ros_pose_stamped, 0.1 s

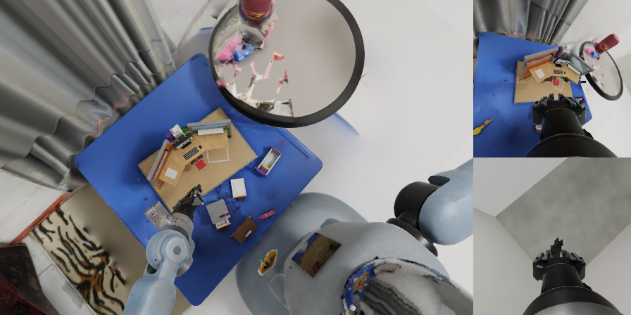R 193 -944 661, -11 -99 13, -74 0 -67, 36. L 409 70 182, 28 -50 -82, -26 -86 44, 16. Camera 267 52 1304, 10 -11 -99, -73 -69 0
right_pose: {position: {x: 0.1932, y: -0.9441, z: 0.6612}, orientation: {x: 0.231, y: -0.618, z: 0.669, w: 0.341}}
right_gripper: {position: 0.0358}
left_pose: {position: {x: 0.4086, y: 0.0704, z: 0.1820}, orientation: {x: 0.950, y: -0.090, z: 0.170, w: 0.247}}
left_gripper: {position: 0.0157}

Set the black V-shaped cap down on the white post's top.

right_pose: {position: {x: 0.2082, y: -0.9354, z: 0.7134}, orientation: {x: 0.236, y: -0.555, z: 0.701, w: 0.379}}
right_gripper: {position: 0.0000}
left_pose: {position: {x: 0.4087, y: 0.0703, z: 0.1822}, orientation: {x: 0.950, y: -0.091, z: 0.170, w: 0.247}}
